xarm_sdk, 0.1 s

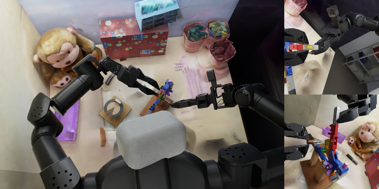R 338 -150 204, 9 90 -44, 42 -43 -80, 13. L 391 -73 279, -40 -79 -47, -67 60 -43, 14. Camera 6 15 1266, 35 -2 -93, -10 -99 -2
right.set_servo_cartesian([338.1, -150.2, 204.2, -118.7, -24.6, 7.3])
right.set_gripper_position(122)
left.set_servo_cartesian([391.2, -73.2, 279.2, -137.5, -50.4, -167.0])
left.set_gripper_position(126)

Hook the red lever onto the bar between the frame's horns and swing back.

right.set_servo_cartesian([338.2, -150.2, 204.1, -118.6, -24.5, 7.2])
right.set_gripper_position(0)
left.set_servo_cartesian([389.9, -70.1, 277.0, -136.3, -50.0, -167.5])
left.set_gripper_position(0)
